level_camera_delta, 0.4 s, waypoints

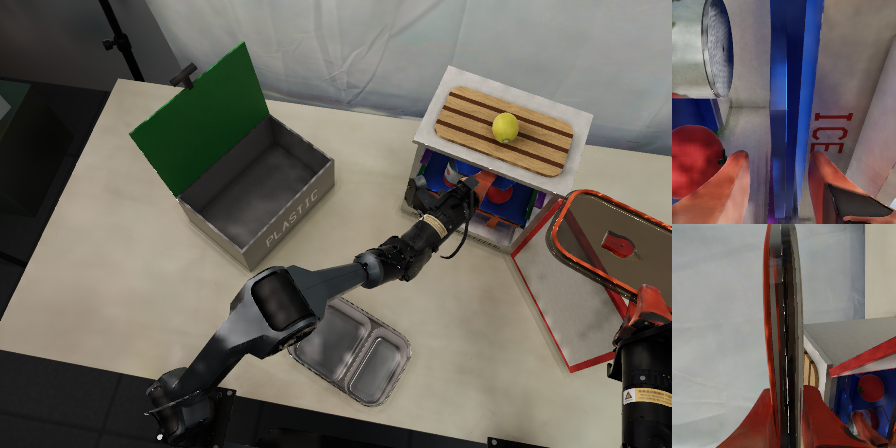R 395 596 173, 34 22 92, -7 98 -21, 14. L 269 758 442, 73 -1 68, 0 -100 -2, 31. Camera 970, 0 90 43, 100 0 0

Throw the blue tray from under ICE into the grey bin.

R500500500500500500486 L497499506498497499501
